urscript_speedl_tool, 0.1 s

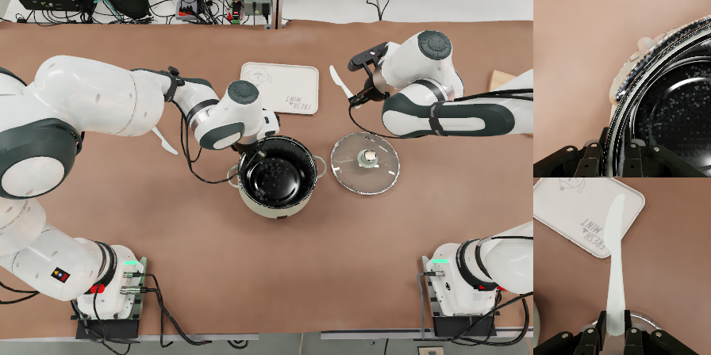R 287 826 566, -16 95 27, 88 1 48, 23. L -54 941 431, -1 100 0, 87 1 -50, 20. Camera 1033, 1 93 36, 100 -1 0

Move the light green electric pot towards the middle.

speedl(in_tool([0.000, 0.000, 0.000, 0.00, 0.00, 0.00]), a=5) # right
rq_move(254) # right
speedl(in_tool([0.000, 0.000, 0.000, 0.00, 0.00, 0.00]), a=5) # left
rq_move(240) # left
